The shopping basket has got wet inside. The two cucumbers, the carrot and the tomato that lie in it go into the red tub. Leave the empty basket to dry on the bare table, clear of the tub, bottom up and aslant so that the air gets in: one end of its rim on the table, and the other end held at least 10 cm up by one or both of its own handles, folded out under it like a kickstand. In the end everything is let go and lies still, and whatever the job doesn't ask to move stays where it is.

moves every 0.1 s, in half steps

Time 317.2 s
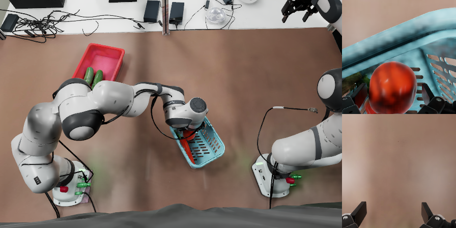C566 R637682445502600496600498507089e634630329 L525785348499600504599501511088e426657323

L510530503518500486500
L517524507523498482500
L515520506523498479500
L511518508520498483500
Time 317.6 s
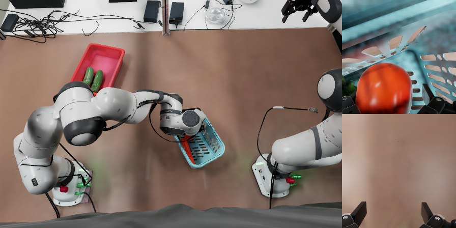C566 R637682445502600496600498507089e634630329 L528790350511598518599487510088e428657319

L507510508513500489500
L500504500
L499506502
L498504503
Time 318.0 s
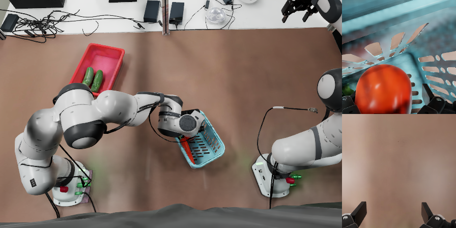C566 R637682445502600496600498507089e634630329 L529790350513597522598484510088e428657317

L500504500
L500504500
L500504500
L500504500
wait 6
L500502500500500500460
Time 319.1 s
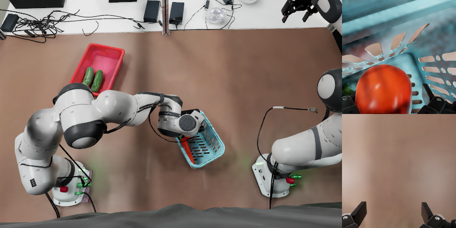C566 R637682445502600496600498507089e634630329 L529790350514597522598484510087e428657318

L500502500500500500460
L500502500500500500460
L500502500500500500460
L500502500499500502460
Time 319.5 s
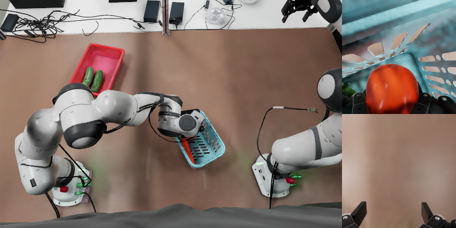C566 R637682445502600496600498507089e634630329 L529790350514596522598484510064e428656317

L498502499499500502460
L495466496499498502460
L492430491500498500460
L489386487
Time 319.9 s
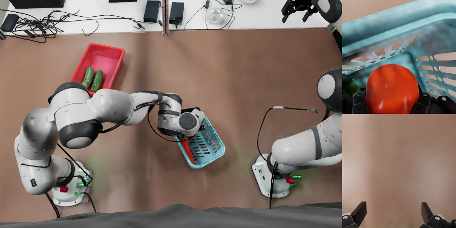C566 R637682445502600496600498507089e634630329 L528781349514596522598484510063e424652316

L483374485
L483378483
L483382485
L486386485
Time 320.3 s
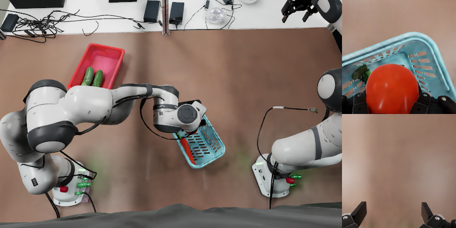C566 R637682445502600496600498507089e634630329 L526756346514596523598483510063e413641310

L486392485
L488424489
L490448493
L495480496
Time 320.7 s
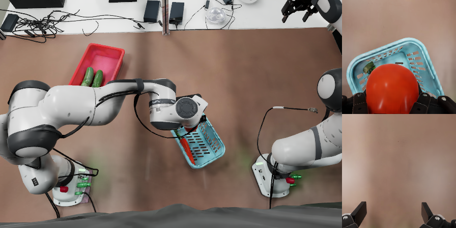C566 R637682445502600496600498507089e634630329 L524742344514596523598484510063e406636306

L498492499
L498496499
L498494499
L498494499
L498494499
L498494499
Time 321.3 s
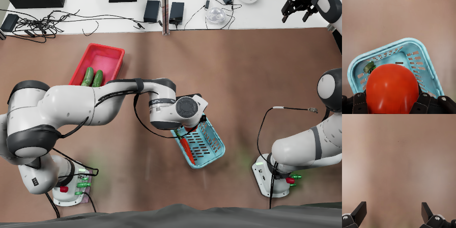C566 R637682445502600496600498507089e634630329 L524742344513597522598484510063e406636306

hold
hold
hold
hold
L471506526498494499490
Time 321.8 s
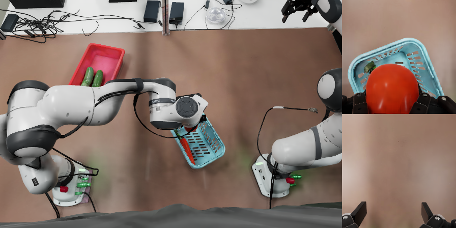C566 R637682445502600496600498507089e634630329 L524741345513597522598484511063e405636306

L441512553497486498490
L410518583498478496490
L403520585498478496490
L401522584498476496490
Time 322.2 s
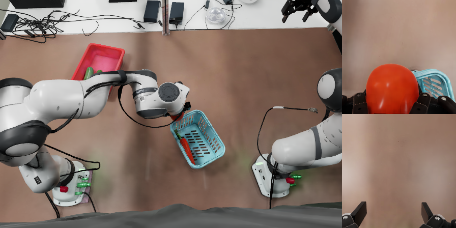C566 R637682445502600496600498507089e634630329 L505745361511597522595483527063e398633306

L403520588496476495490
L403520588498476496490
L403520585498476496490
L403520585498476496490
